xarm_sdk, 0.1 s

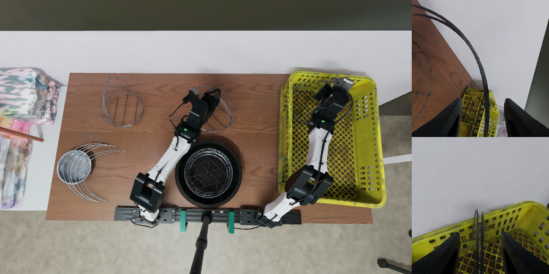R 568 -530 271, 83 -48 -28, -49 -87 3, 43. L 524 -30 259, 82 -44 -35, 25 -28 93, 44. Camera 149 -1 1102, 22 1 -98, 2 -100 -1
right.set_servo_cartesian([568.0, -530.2, 270.5, 174.5, -73.8, -24.3])
right.set_gripper_position(400)
left.set_servo_cartesian([524.0, -29.7, 259.0, 110.8, -7.0, 59.2])
left.set_gripper_position(408)

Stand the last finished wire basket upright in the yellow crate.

right.set_servo_cartesian([568.1, -530.0, 270.5, 174.5, -73.8, -24.2])
right.set_gripper_position(415)
left.set_servo_cartesian([524.3, -29.9, 259.0, 110.8, -7.0, 59.2])
left.set_gripper_position(412)
